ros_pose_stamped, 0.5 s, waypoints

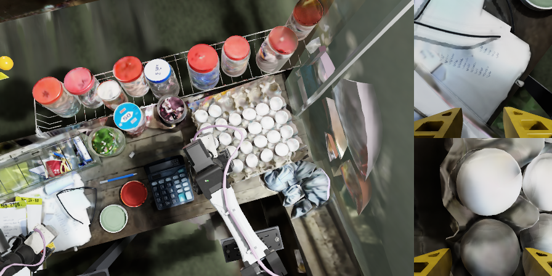R 324 -256 151, 20 -19 -96, 11 -97 21, 52. L 204 322 158, 11 -19 -97, -82 -57 2, 30. Camera 350 -231 1235, 4 -1 -100, -24 -97 0
right_pose: {position: {x: 0.3238, y: -0.2563, z: 0.1513}, orientation: {x: 0.988, y: 0.065, z: 0.093, w: 0.101}}
right_gripper: {position: 0.0515}
left_pose: {position: {x: 0.2040, y: 0.3219, z: 0.1579}, orientation: {x: 0.882, y: -0.457, z: 0.095, w: 0.061}}
left_gripper: {position: 0.0298}

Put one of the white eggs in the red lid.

right_pose: {position: {x: 0.3244, y: -0.2575, z: 0.1496}, orientation: {x: 0.988, y: 0.069, z: 0.092, w: 0.102}}
right_gripper: {position: 0.0510}
left_pose: {position: {x: 0.2100, y: 0.3202, z: 0.1672}, orientation: {x: 0.879, y: -0.458, z: 0.118, w: 0.063}}
left_gripper: {position: 0.0302}
